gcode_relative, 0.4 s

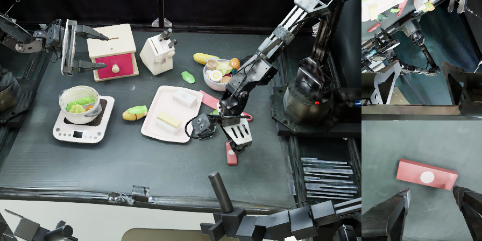R -150 -253 38, 2 -2 -100, 94 33 1, 50. L 24 122 219, 6 -99 -15, 86 -2 51, 69. Camera -916 -147 980, 67 4 -74, 5 -100 -1

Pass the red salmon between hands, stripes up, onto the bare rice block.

T1 G91 G1 X0.2 Y1.0 Z0.1 A0.1 B0.2 C21.2 S50.4
